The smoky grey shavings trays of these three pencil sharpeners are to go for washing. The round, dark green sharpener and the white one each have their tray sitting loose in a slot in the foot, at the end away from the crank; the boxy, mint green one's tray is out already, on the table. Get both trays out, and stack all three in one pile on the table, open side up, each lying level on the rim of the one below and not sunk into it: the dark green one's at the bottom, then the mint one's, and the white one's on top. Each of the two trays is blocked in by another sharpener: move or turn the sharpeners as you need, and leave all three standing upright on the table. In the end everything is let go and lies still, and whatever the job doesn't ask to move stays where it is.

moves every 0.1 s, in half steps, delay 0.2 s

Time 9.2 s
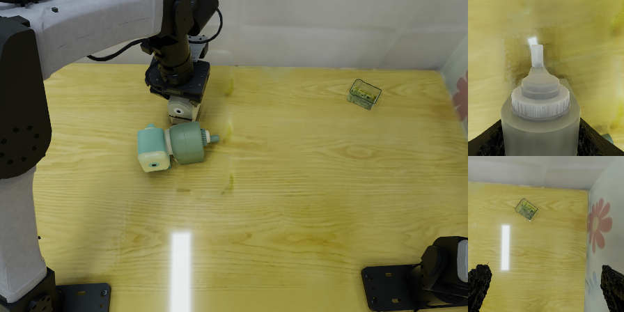C562 R592576335499589546600498505094 L478637351504599512593501462049

L488490507499624498500
L488492507497618497490
L486494507497616497490
L486496515499600498504
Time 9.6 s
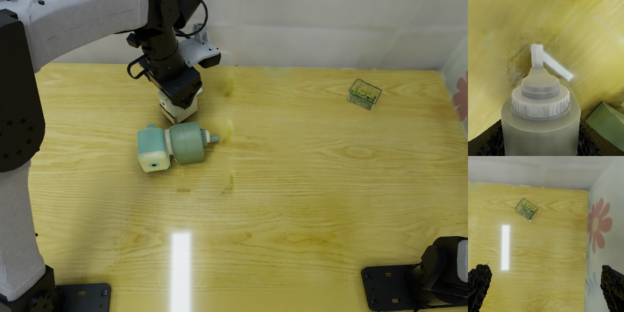C562 R592576335499589546600498505094 L476636352509599507554501416049

L485496523499586496500
R484510500502494501500 L486502527499558496500
R465520499504490501500 L487510524499538496490
R429530508514472502500 L490514506495522496490
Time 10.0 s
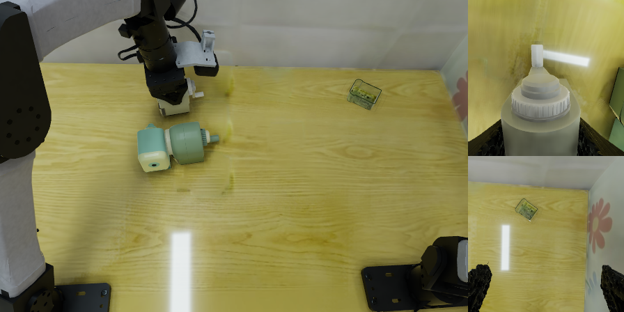C562 R591577335499589545600499506094 L473637357512599504512503401049

R402524517526460503500 L495516496493512496504
R369522524542438507500 L499510496493506496500
R347520531550420514500 L501508496493502496490
R331520529556400522500 L501508496493500496490
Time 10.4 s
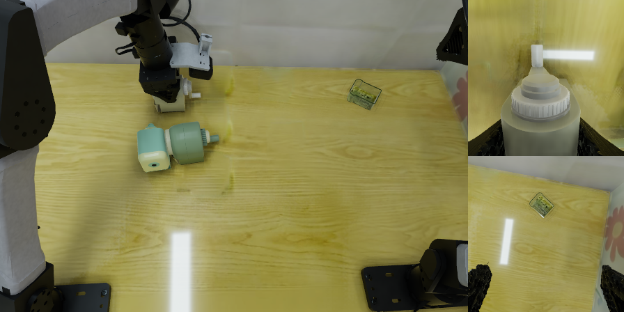C562 R575587334487587548596499528094 L472638357512599503505502400049

R323512526562388525500 L499506496493500496504
R327512517559388528500 L501504496495498496514
R332512506554388531500 L499504496495498496513
R341516498547392533500 L499504496494498498525
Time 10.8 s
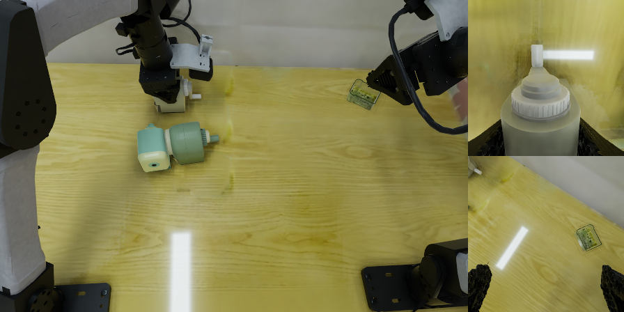C562 R554597335458577548575499566094 L472639357512599502504502400052

R346528493539394533500 L499504496494498498517
R347546490528400535500 L499486496496500499509
R350552486522404535500 L499464498
R352556489514416533500 L500428492500502494500
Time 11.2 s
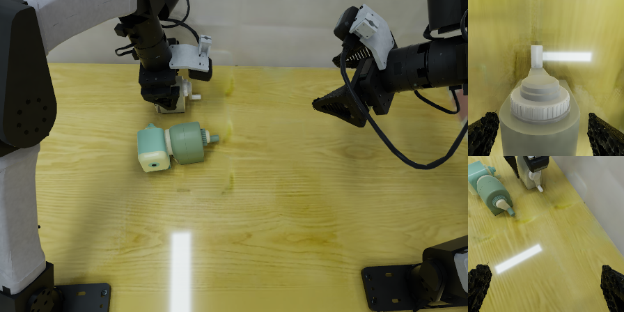C562 R533607335430566528535497594094 L472640357513599500505499400077

R353558493508426531500 L498406483497504487500
R361544500507444527500 L484392469497504474500
R368526512510458525500 L472380459499502465500
R397508499508470523500 L467384462505500468500
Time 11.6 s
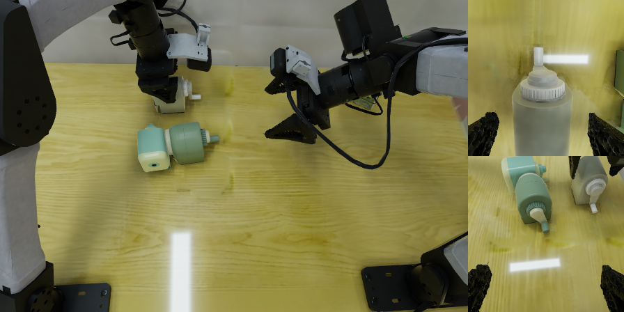C562 R512625333421561497500504600094 L472632357519598498504497400077

R421504487504476518500 L472400465509500475500
R450492484500484515500 L491442466504504485500
R467482493501490513500 L502474469500504492500
R477476500501494513500 L504488476
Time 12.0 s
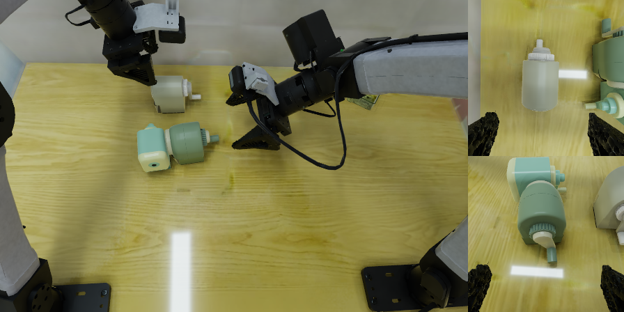C562 R500631331420559489488502599094 L466617355532595502506500400077

R482474499499494512500 L501486482
R482476497497494512500 L502482484
R482478497497494512500 L502482486
R485480496497494510500 L501482488
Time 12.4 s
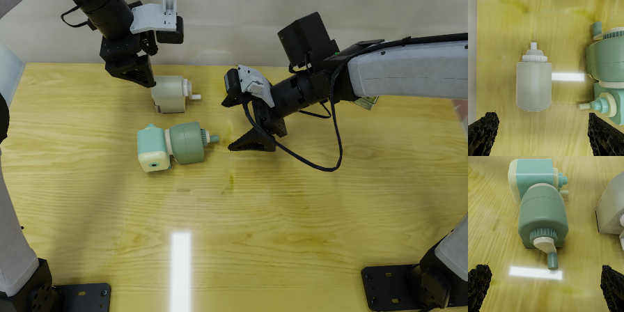C562 R499631332419558489487501599094 L466618354533594500506498400077

R489488495498496506500 L502484492
R495496495 L502492494
L501500496
L501506496
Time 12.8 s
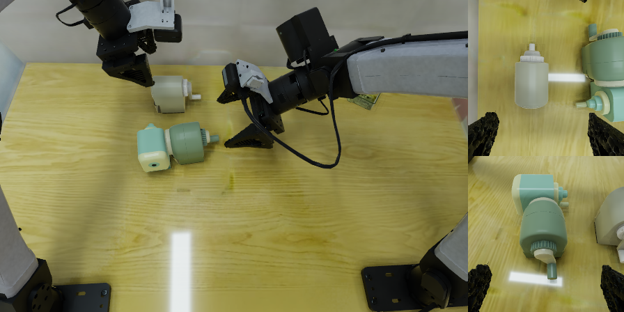C562 R497628331417554487485501599094 L466615352534594502505500400077

L501504498
hold
hold
hold
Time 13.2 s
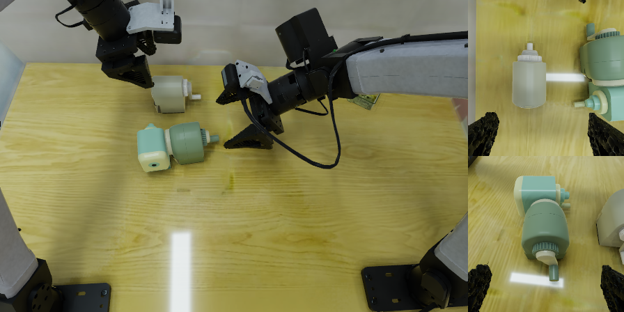C562 R497628331417554487485501599094 L466616352534594501505500400077

R480514499
R458524495500498500500
R438534493
R430536498
R438528508506504500500
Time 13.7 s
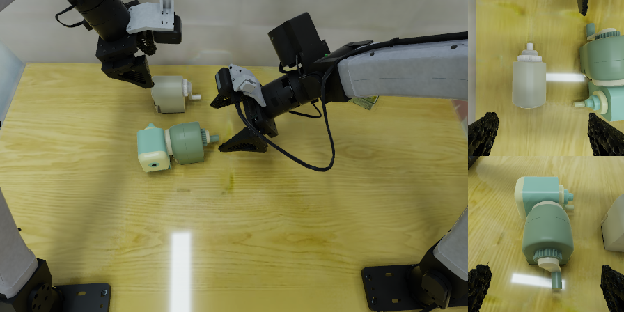C562 R492631329417553483482503598094 L466616352534594501505500400077

R448522515508506500500
R462516517508508500500
R471516517508508500500
R478514513507506498500
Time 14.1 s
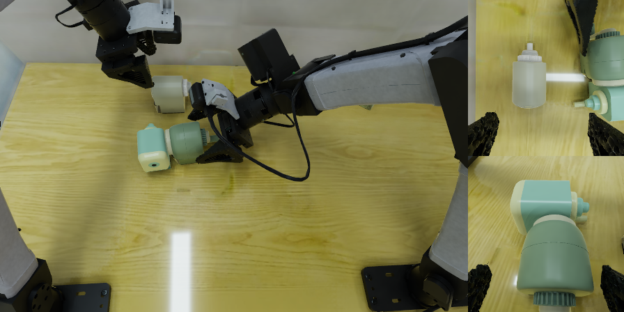C562 R483636327417553481480503598094 L466616352534594501505500400077

R483514510505506497500
R489510509505506497490
R495508511505506497490
R498506514505506497494
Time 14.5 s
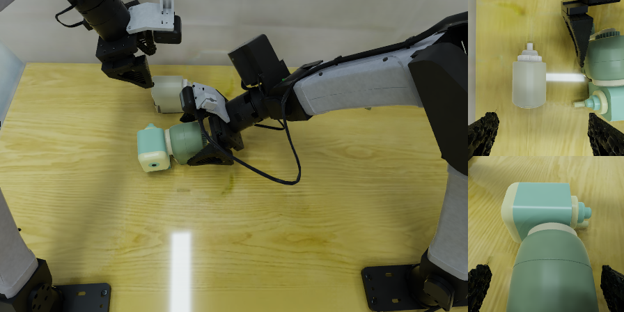C562 R480637326417553482480503598090 L466616352534594501505500400077

R501508513505506497500
R501508513505504497500
R501508513507504498500
R501506511505504497489
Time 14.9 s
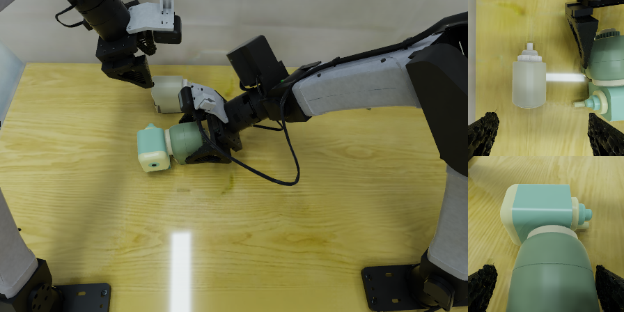C562 R480638327417553482481503598085 L466616352534594501505500400077

R502504509505504497489
R501500504502502499495
hold
hold
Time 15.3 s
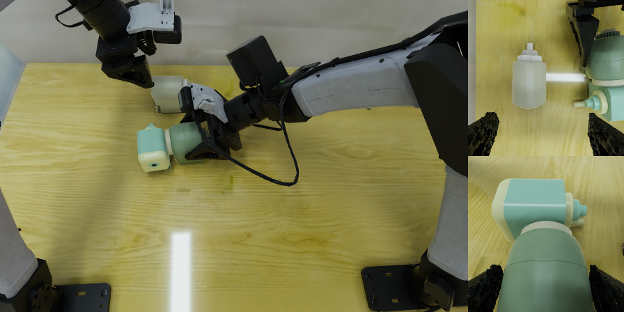C562 R480639328417554485483502599074 L466616352534594501505500400077

hold
R500498500500500500481
R500498500500498500481
R500498500500500500489
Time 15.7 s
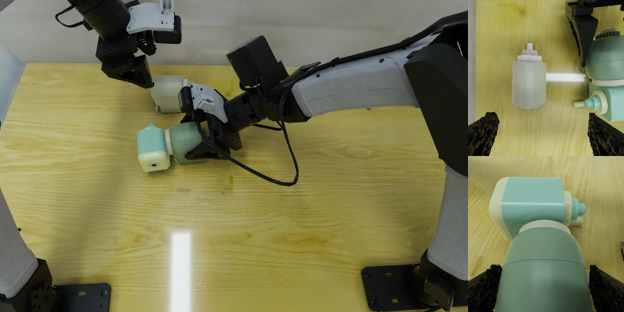C562 R480639328417554485483501599064 L466616352534594501505500400077

R500498500500500500493
R500498500500500500493
R500498500500500500493
R514492502
R528484503
R560480492500496500490 L518506495499500498500
R592474482500492500490 L534512489500498494500
R628476456499488502490 L574518481506492479500
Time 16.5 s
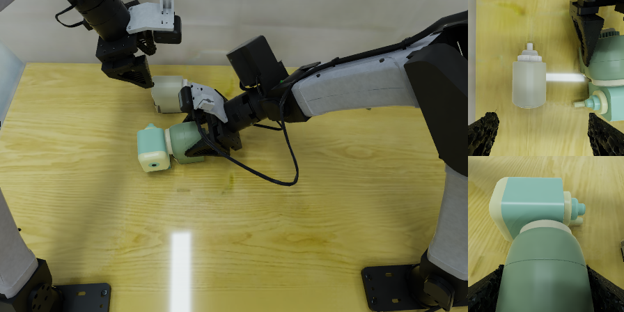C562 R483638329418555486484501599063 L466616352534594501505499400077

R641478433499482504490 L610518476511486466500
R643480410498476506490 L636510473519480447500
R639480401496472507490 L649498478526476435500
R627480412495478509490 L642488483528474429500
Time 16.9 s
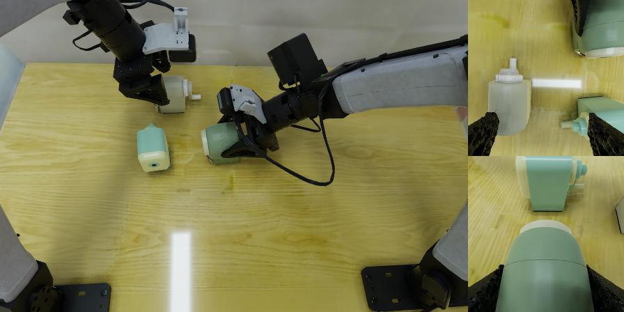C562 R505638324420558485482500598063 L479623342545589503509499400077

R619482422495484511490 L638476490529472425500
R596484435495490511490 L624472486528474429500
R577486444495492511490 L613474475524478434500
R552488454494494513490 L598482458520482443500
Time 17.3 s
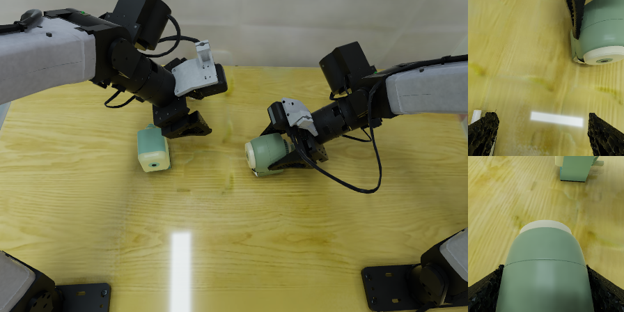C562 R523638320421559485479497598063 L496628331566574516520503402077

R538492461492496512490 L587490445516486450500
R522496456489498511490 L574496441513490460500
R515504452485498508490 L562502446512492470500
R509504453483498508490 L554506469512492478500
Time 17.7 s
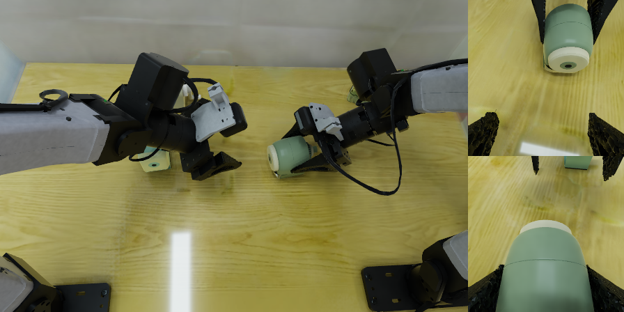C562 R529638320419557486479495598063 L506635315577562516522499402077

R508502456486498507490 L548512484511494484500
R509502461486498505490 L544516506508492488500
R509502461487498503490 L540526513504492493500
R508502463487498503490 L533528515503492497500
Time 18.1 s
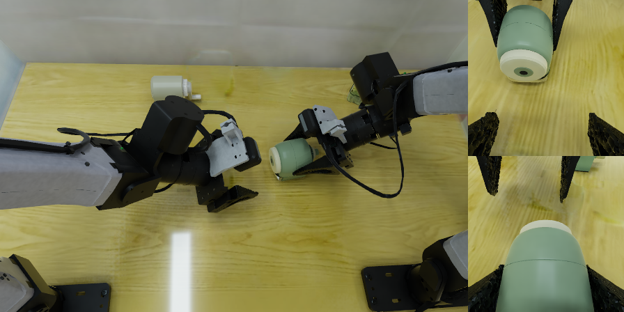C562 R529638319418556485479495598063 L512637309580558516520499402077

R508502463487498503490 L529522514502494499500
R508502465487498503490 L524508519505494497500
R505502472490498499490 L523496523508494494500
R505502481490500499490 L522488525508494492500
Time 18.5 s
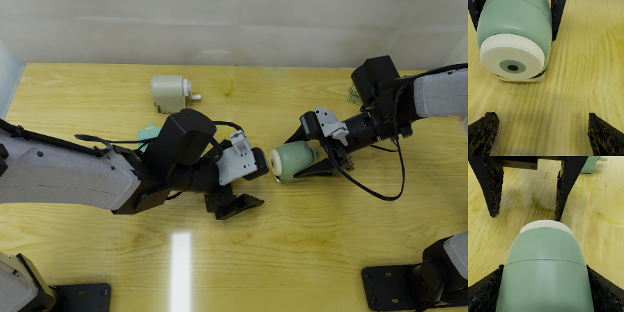C562 R529638317417554483478497598063 L514643308579560514520497402077

R504502486492500498490 L522486525508494492500
R503502488494500498490 L521488522508494494500
R503500490 L521488522508494494500
R502500494 L518488519508494494500
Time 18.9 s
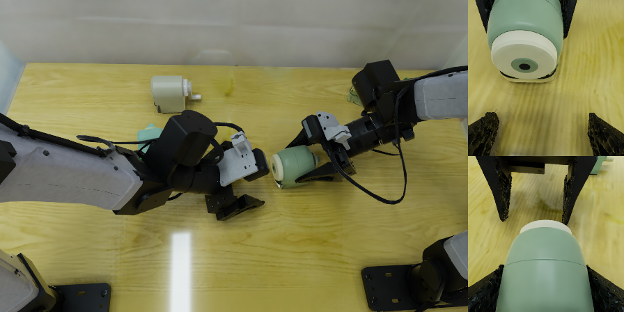C562 R530638315417553482478499598063 L514643309579560515520497402077

L512488516505496495500
L506492508
L503496505
hold
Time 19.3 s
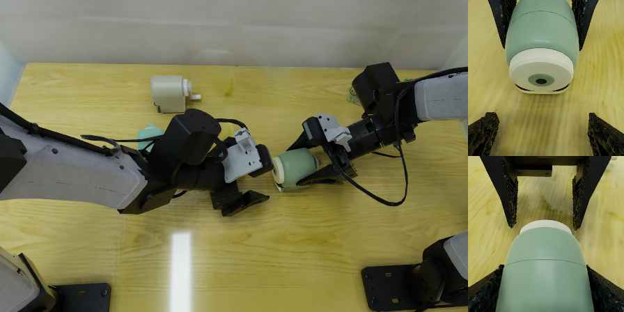C562 R530638314418553481478501598063 L517642311580557519523500403077

hold
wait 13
L509508498
L516512500
L524516502
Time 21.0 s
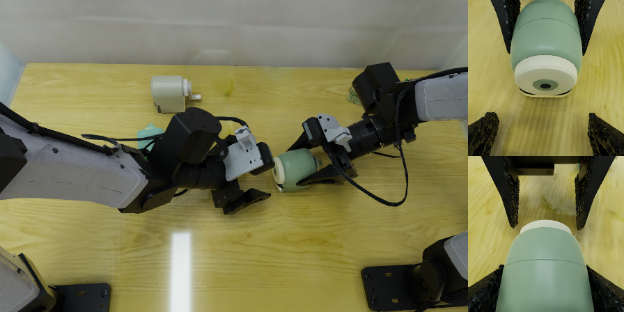C562 R530638314418554481478501598063 L517642311580557519523500403077

L528510505
L529502508
L528496510504496495500
L524492511504496495500
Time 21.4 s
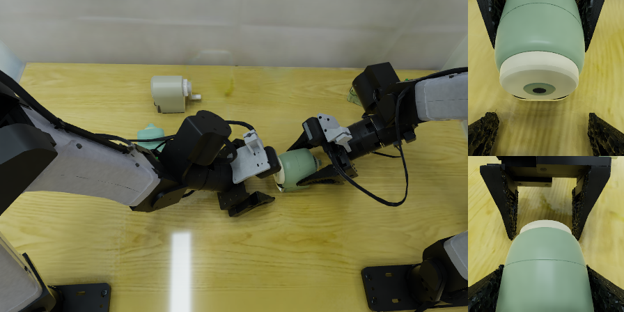C562 R530638314418554481478501598063 L521646311579559516521499402077

L520494510504496495500
L514492510504496495496
L511492507503496497500
L509492506
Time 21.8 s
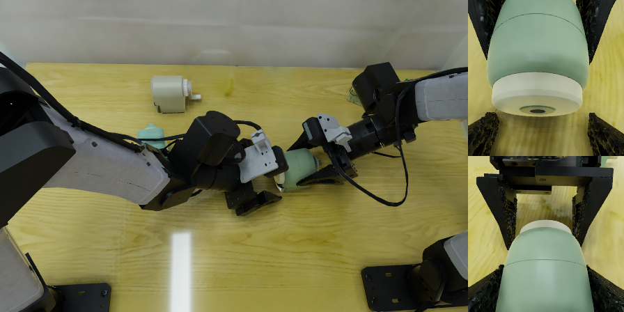C562 R530638314418554481478501598063 L523646312579559517521499402075

L507490506
L505492504
L505494504
L503494503503498497492
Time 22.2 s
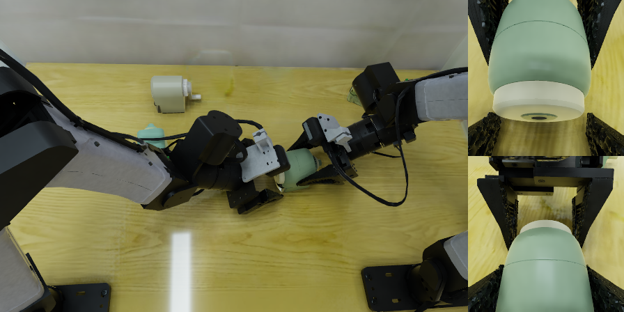C562 R530638314418554481478501598063 L523646312579558517522499402074

L503494503503500497492
L501496502
hold
hold
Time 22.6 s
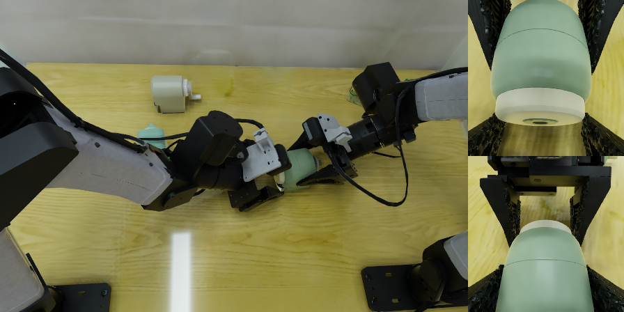C562 R530638314418554481478501598063 L524645312580557518523500403067

hold
L498504499499500502477
L498504499499500502477
L498504499499500502488
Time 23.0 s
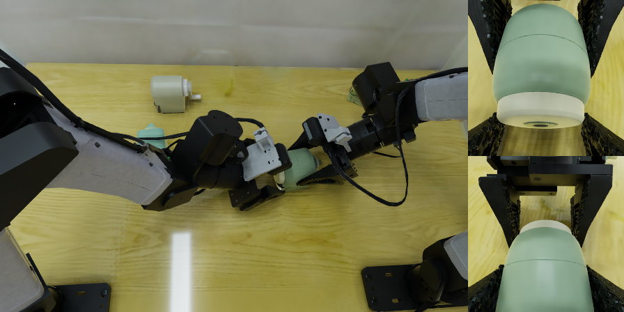C562 R530638314418554481478501598063 L524644312580557519523500403056

L499504498498500501491
L499504498498500501491
L499504498499500502491
L499504498
L499504498
L499504498
L499504498
L499504498
L499504498
L499502498
L499502498
L499502498
L499502498
L499502498
L499502498
L499502498
L499502498
L499502498
hold
L499502498
L499502498
L499502498
L499502498
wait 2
L499502498
L498502499
L498502499
L490502497
L485502496
L475502493
L465504491
L458504488
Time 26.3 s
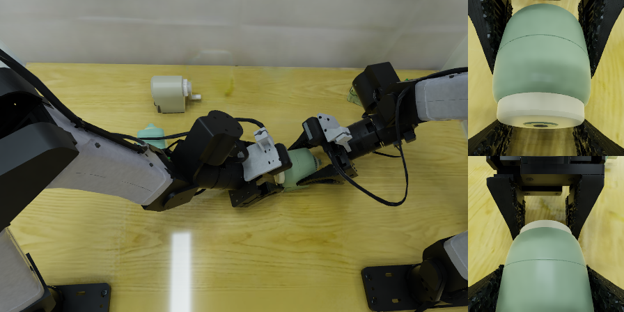C562 R530638314418554481478501598063 L524644312580557519523501403053

L456502488
L456504486
L456504488
L458502488497506497490
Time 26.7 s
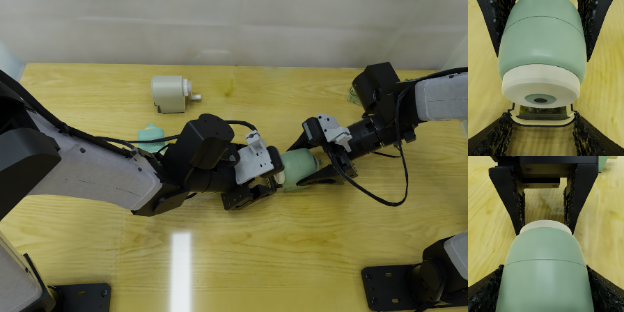C562 R530638314418554481478501598063 L519644311579558521525501403053

L459502489499506498490
L470502490
L479502492
L485502494
